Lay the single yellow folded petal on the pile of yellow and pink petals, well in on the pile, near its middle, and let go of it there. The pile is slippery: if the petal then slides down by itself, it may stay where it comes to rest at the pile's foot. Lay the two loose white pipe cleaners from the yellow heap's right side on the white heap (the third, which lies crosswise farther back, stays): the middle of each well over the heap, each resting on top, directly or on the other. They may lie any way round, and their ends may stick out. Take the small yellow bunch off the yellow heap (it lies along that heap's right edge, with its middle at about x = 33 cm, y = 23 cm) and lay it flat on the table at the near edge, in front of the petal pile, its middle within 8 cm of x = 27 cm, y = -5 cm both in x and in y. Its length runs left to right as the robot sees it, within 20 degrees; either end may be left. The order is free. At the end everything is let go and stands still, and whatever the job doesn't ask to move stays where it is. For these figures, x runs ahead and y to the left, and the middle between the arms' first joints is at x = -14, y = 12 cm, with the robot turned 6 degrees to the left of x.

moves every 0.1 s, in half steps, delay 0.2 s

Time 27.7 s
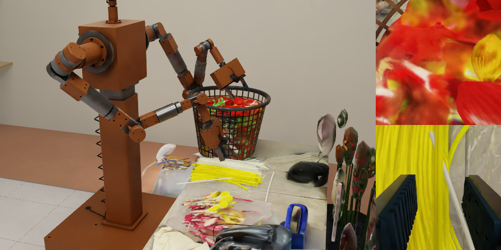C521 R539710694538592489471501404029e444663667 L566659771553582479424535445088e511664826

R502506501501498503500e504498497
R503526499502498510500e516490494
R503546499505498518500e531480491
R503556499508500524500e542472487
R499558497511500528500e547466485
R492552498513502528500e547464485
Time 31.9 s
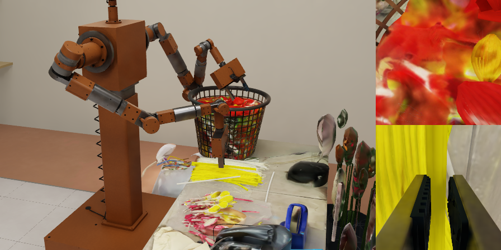C521 R537718691507600505476507403010e459653657 L566659771553582479424535445088e511664826

R487512421497464496490e482532431
R477512414497460496490e475534423
R468512414497456496490e467534420
R458514411495452497490e463532416
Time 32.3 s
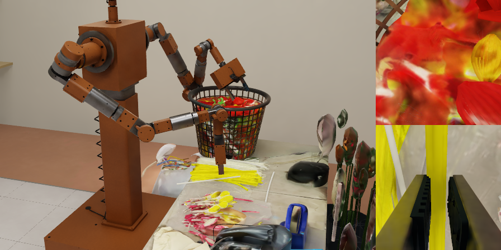C521 R535720677508599506502506400010e456659644 L566659771553582479424535445088e511664826

R446516414494448499490e458530413
R438516417494446499490e451528412
R431516422496446500490e446524414
R421516429495444502490e444520418
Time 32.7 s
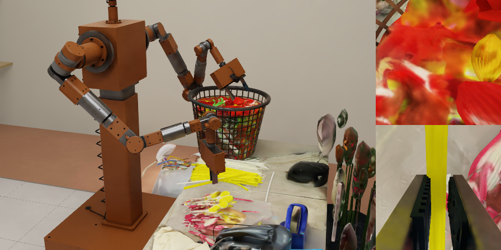C521 R525722660508600506539502408010e448666626 L566659771553582479424535445088e511664826

R416514435494444504490e442514421
R412512442496446505490e444510427
R415512450497450505490e445506434
R419512457497456507490e450504443
